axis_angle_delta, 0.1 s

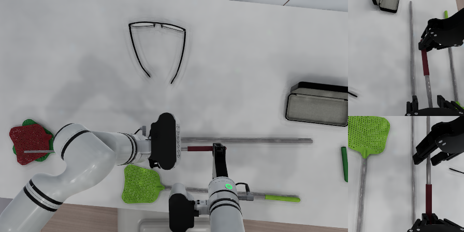R 333 -89 89, 40 -2 -92, 92 -1 40, 12. L 336 33 86, -14 -34 -93, -99 -1 15, 45. Camera 454 -5 860, -5 2 -100, 1 -100 -2

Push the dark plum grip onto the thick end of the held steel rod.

right position: -0.2 -3.0 -0.8; rotation: 0.34 0.88 -0.33 2.8; gripper: 0.0
left position: -0.3 0.4 -0.5; rotation: 0.85 -0.33 -0.40 1.2; gripper: 4.6
